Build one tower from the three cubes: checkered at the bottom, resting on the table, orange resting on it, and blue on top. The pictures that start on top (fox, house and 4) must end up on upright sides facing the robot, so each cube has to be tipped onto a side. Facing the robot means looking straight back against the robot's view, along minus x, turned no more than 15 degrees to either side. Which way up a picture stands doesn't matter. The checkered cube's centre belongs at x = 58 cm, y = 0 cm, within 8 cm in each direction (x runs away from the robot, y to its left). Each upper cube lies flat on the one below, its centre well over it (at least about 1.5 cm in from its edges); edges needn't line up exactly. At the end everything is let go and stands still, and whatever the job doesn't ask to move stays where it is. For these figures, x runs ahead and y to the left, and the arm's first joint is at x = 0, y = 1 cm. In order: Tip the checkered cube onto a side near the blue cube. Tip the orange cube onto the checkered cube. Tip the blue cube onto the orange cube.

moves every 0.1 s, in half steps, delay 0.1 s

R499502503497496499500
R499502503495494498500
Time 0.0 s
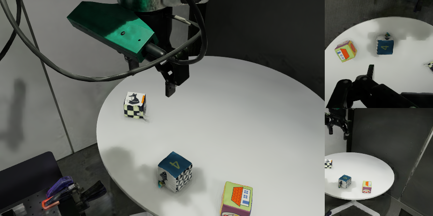C540 R498574356502599513424493565088e387499297

R497506508488484494500
R496510511483476493500
R494516519475466490500
R493522526472460487500
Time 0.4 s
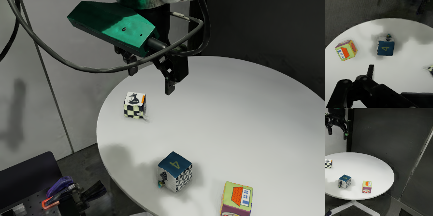C540 R497574358504600507419499559088e388498298

R489530537469456486500
R489536545468456484500
R489544556468454484500
R488550563468454484500
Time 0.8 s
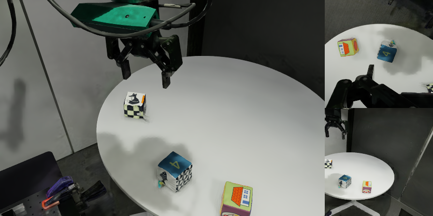C540 R494579364510599492409512540088e390497301

R487556569471456485500
R486558571472458487500
R492546557479466488500
R493544559480470490500
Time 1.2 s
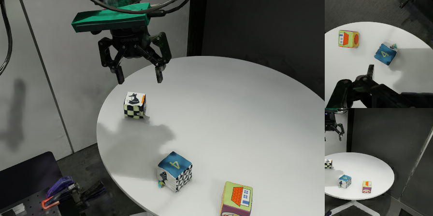C540 R490587375518596480404522517088e394496306

R492546562480470487500
R492542562481472489500
R488546568480472487500
R487550573480474487500
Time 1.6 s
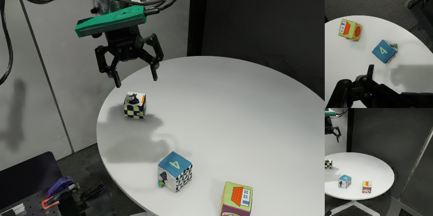C540 R488594383526593474404527500088e398495312

R488548577483474488500
R488550581483474488500
R490550585481474489500
R491550587481474489500
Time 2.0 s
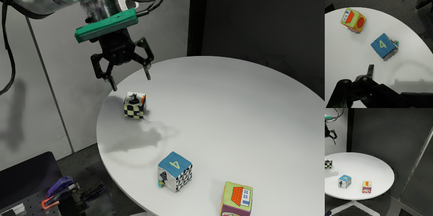C540 R484602393534589469406531483088e404495319

R491552591481474489500
R491554591481474489500
R491554591481474489500
R495538567487482491500
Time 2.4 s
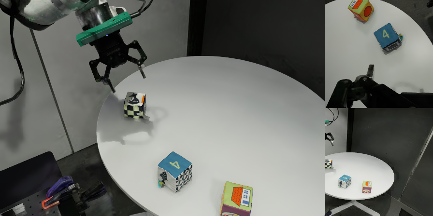C540 R481610405543584467412532466088e410497329

R494536565485484492500
R495536567482482491500
R490540576480478487500
R485550583479476488500
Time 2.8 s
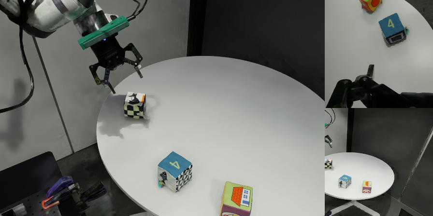C540 R478616413550580466417532454088e416500339

R484556586479476488500
R486556585479476488500
R488556586478476486500
R488556586478474486500
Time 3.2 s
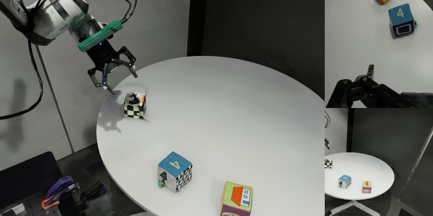C540 R475625424558574466427530439088e421506351

R488550581479476488500
R488552581478476486500
R488552581478472486500
R491546573479474488500
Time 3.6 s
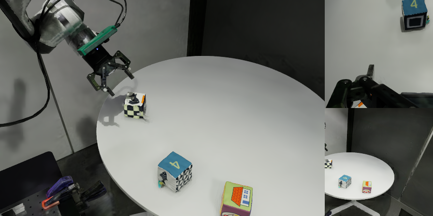C540 R472634435567567468437527427088e424514362

R491550573476472487500
R492550575472468487500
R498538561477474489500
R497540559476472487500
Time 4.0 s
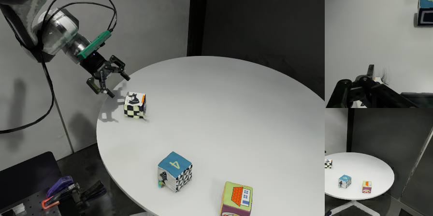C540 R468642444574561472450521416088e424522372

R500536555476472487500
R501528548479474488500
R501526544479474488500
R503522539479474488500
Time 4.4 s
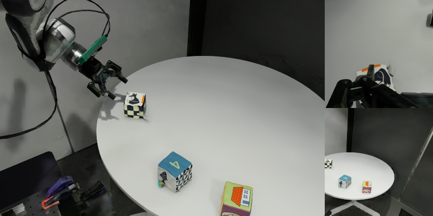C540 R467648450580555476463515408088e423529378

R505518533479476488500
R505514529481480489500
R506510526484482490500
R505508524486482489500
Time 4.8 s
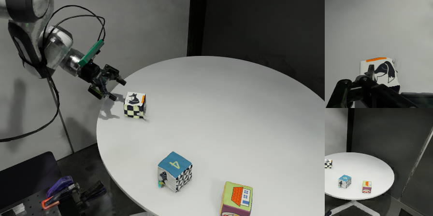C540 R466651453584551481473508404088e422533381

R506508522486482489500
R504506518486484489500
R504506518487484491500
R504504518487486491500
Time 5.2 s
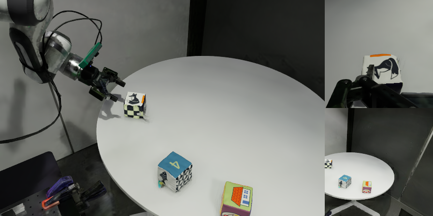C540 R466654455587547485481503402088e421535383

R505500515490490494500
R506496513493492495500
R507494510495494494500
R507492510497496495500
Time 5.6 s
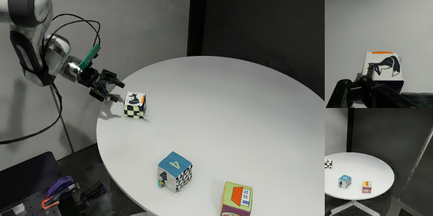C540 R466655455588546486484501401088e420536383

R506494508497496495500
R503494507
R503496505
hold
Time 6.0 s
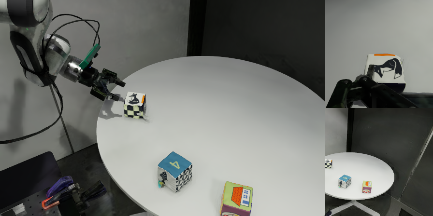C540 R467654456589544487486500401088e420537384

hold
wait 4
R506508504
R514514506
R527526514
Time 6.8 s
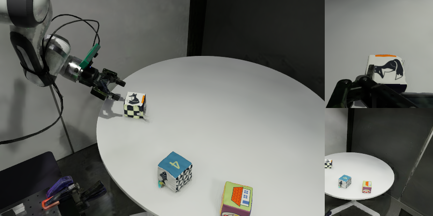C540 R468654457589543487486500401088e420538384

R536538520
R534544524
R527546529
R520546532
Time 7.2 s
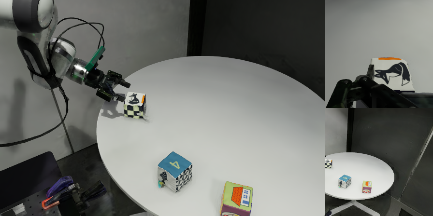C540 R473658459590542486485499401088e421542386

R517544534503498505500
R513546531503498505500
R511548528503498505500
R505554520503498505500
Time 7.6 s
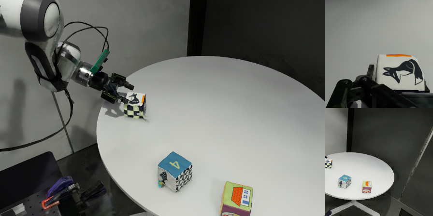C540 R475663462590542486485499401088e421548388

R503554514503498505500
R498550510503498505500
R498536510
R497530508504498505500
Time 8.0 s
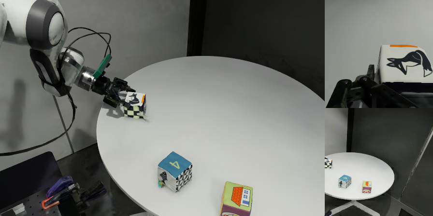C540 R476669462590542486485498401088e422552390

R497526508504498505500
R498528505504498505500
R498528505504498505500
R497528504504498505500
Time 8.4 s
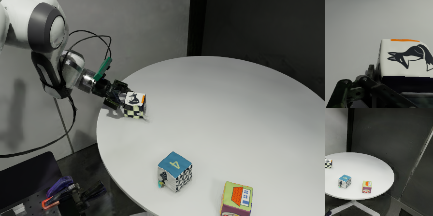C540 R476671462590542486486498401088e422554391

R497526504506498504500
R495524504506498504500
R495520504506500504460
R495516504506500504460
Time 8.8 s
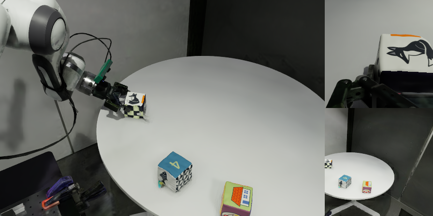C540 R476673462590542486486497401085e422556391

R496512506506500504460
R497512504506500504460
R497512504506500504460
R497512504506500504460
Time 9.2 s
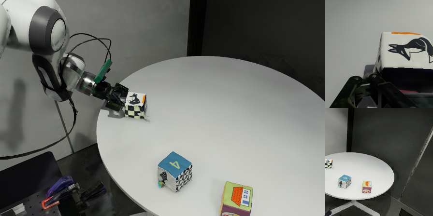C540 R475673462590542487487497401070e422556391

R497512504506500504460
R496510502506500504490
R496508500
R497508499
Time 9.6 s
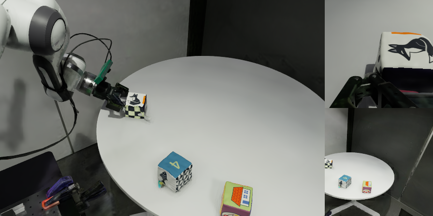C540 R476674462589543487486499401070e422556391

R497506499
R497506499
R496506497
R496506497
R496506497
R496506497
R496506497
R496506497
R496506497
R496498497
R496490497
R498476496504502503490
R499460494506506504490
